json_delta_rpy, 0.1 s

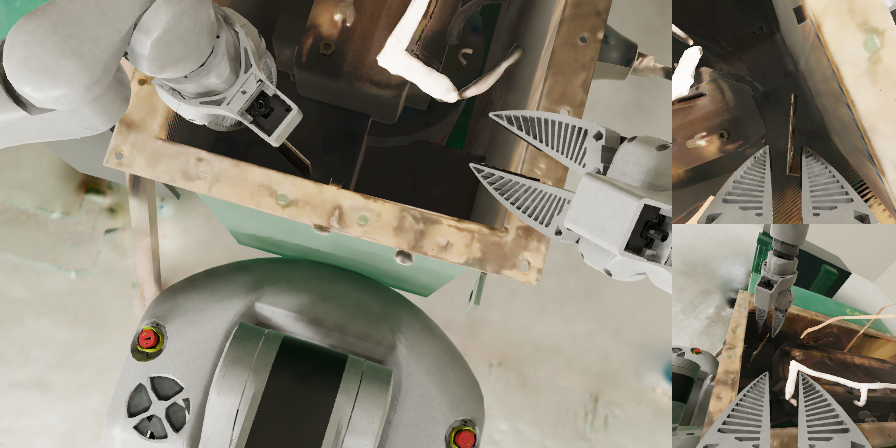R 557 -105 424, 30 69 -66, 93 -4 38, 35. L 579 140 240, 14 -8 -99, -92 37 -16, 38. Camera 349 -29 1119, 15 5 -99, 31 -95 0

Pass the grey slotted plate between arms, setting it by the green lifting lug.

{"right": {"position": {"x": 1.0, "y": 0.1, "z": 0.1}, "rotation": {"roll": 0.5, "pitch": -0.3, "yaw": 1.1}, "grip": 0.30}, "left": {"position": {"x": -0.4, "y": -0.9, "z": -4.1}, "rotation": {"roll": 0.8, "pitch": 0.8, "yaw": -0.6}, "grip": 0.33}}
